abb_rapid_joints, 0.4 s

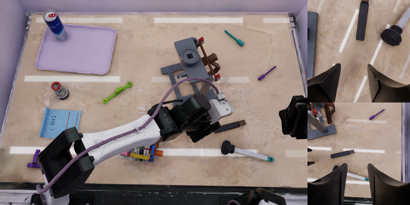R joints -20 49 70 -58 -20 -15, 227 -336 287, 82 5 -57, 7 -100 1, 36. L joints -61 115 85 -16 6 4, 250 -146 88, 27 -65 -71, -91 -41 2, 46. Camera 1 -10 907, 37 3 -93, 2 -100 -2
T_ROB_R: MoveAbsJ [-20.1,48.6,70.0,-58.1,-20.0,-15.3], vmax, fine, tool0;
T_ROB_R: g_MoveTo 35.9;
T_ROB_L: MoveAbsJ [-60.5,114.5,84.7,-15.7,5.9,4.4], vmax, fine, tool0;
T_ROB_L: g_MoveTo 45.9;

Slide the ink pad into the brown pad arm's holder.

T_ROB_R: MoveAbsJ [-19.9,48.4,70.0,-58.0,-20.3,-15.1], vmax, fine, tool0;
T_ROB_R: g_MoveTo 35.2;
T_ROB_L: MoveAbsJ [-62.1,127.8,99.8,-18.9,10.0,8.9], vmax, fine, tool0;
T_ROB_L: g_MoveTo 46.4;
